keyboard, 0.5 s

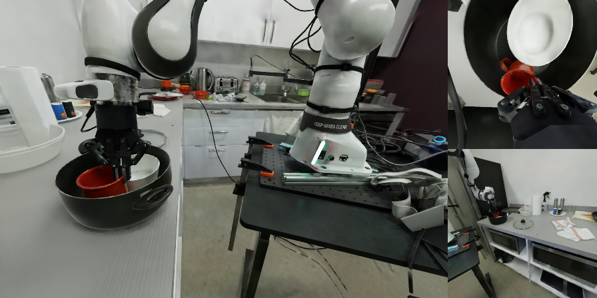R -211 257 329, 1 98 -22, 98 3 17, 5. Camera 360, 3 45 89, 100 -7 0

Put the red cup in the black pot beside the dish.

> f12 x5
